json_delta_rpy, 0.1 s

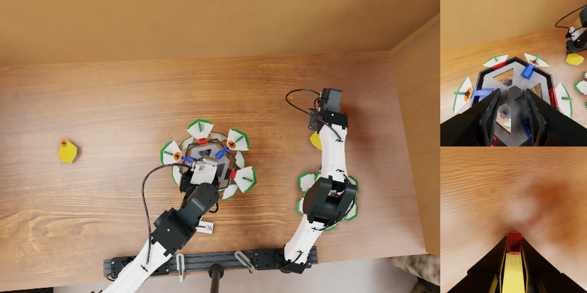R 476 -436 25, 12 -36 -92, -26 -91 32, 19. L 323 1 239, 71 -24 -66, -33 -95 -1, 40. Camera 271 -28 1115, 12 -2 -99, -4 -100 1

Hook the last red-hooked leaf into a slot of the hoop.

{"right": {"position": {"x": -9.5, "y": 13.2, "z": 14.0}, "rotation": {"roll": 4.6, "pitch": -3.4, "yaw": -1.9}, "grip": 0.00}, "left": {"position": {"x": 0.0, "y": 0.4, "z": 0.2}}}
